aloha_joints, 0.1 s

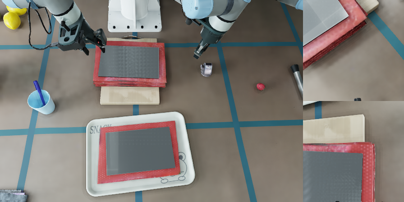R joints 26 -74 116 -75 110 78, 321 -154 115, 2 27 -96, -5 -96 -27, 66. L joints -32 -130 -101 89 -246 236, 348 243 113, 0 -17 -99, -79 61 -11, 1. Camera 850 2 799, -41 7 -91, 6 100 5
[-0.555, -2.267, -1.761, 1.557, -4.286, 4.115, 0.01, 0.452, -1.293, 2.027, -1.314, 1.926, 1.368, 0.75]

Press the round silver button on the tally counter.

[-0.583, -2.196, -1.793, 1.636, -4.305, 3.753, 0.00, 0.452, -1.293, 2.027, -1.314, 1.926, 1.368, 0.74]
